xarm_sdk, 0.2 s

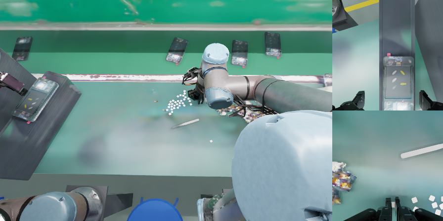R 452 -155 26, 0 0 -100, -11 99 0, 8. L 359 495 263, 0 0 -100, 31 95 0, 88. Camera 71 -16 754, 41 2 -91, 2 -100 -1
right.set_servo_cartesian([452.4, -154.7, 25.6, -179.8, 0.0, -173.9])
right.set_gripper_position(77)
left.set_servo_cartesian([358.8, 494.6, 263.3, 179.8, 0.1, 162.0])
left.set_gripper_position(850)

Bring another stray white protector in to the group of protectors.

right.set_servo_cartesian([449.2, -148.5, 31.6, -179.8, 0.0, -173.9])
right.set_gripper_position(0)
left.set_servo_cartesian([358.7, 494.6, 263.2, 179.8, 0.1, 162.0])
